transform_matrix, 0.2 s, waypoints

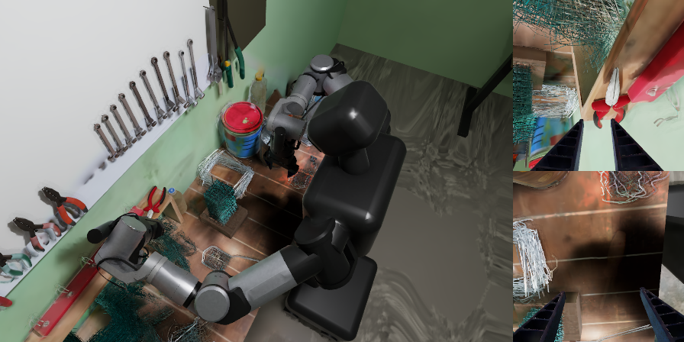R 248 -105 219, 0 -7 -100, -100 3 0, 78. L 528 323 302, 35 -40 -85, 92 34 22, 30. Camera 41 475 1211, 25 -46 -85, -88 -48 0
right matrix: -0.029 -1.000 0.003 0.248 -0.997 0.029 -0.067 -0.105 0.067 -0.005 -0.998 0.219; gripper: 0.078
left matrix: -0.201 0.915 0.349 0.528 0.850 0.340 -0.403 0.323 -0.487 0.216 -0.846 0.302; gripper: 0.030

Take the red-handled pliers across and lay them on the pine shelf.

right matrix: -0.030 -1.000 0.001 0.248 -0.997 0.030 -0.069 -0.106 0.069 -0.003 -0.998 0.219
left matrix: -0.188 0.918 0.348 0.484 0.853 0.329 -0.406 0.334 -0.488 0.220 -0.845 0.328; gripper: 0.031
